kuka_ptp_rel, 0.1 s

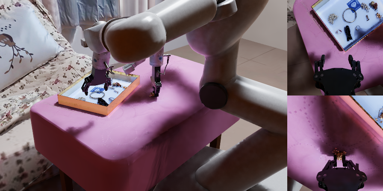R joints 61 27 -104 -97 126 45 -58, 285 -63 12, 0 0 -100, 63 -78 0, 15. L joints -69 67 93 -114 -88 47 16, 402 212 132, 35 -25 -90, -59 -81 0, 69. Camera -234 1141 704, 38 -79 -47, -90 -43 0

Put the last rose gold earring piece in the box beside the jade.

R: PTP_REL {A1 1.96, A2 0.74, A3 0.41, A4 -1.89, A5 1.53, A6 1.74, A7 -0.84}
R: GRIP(7.8)
L: GRIP(69.3)
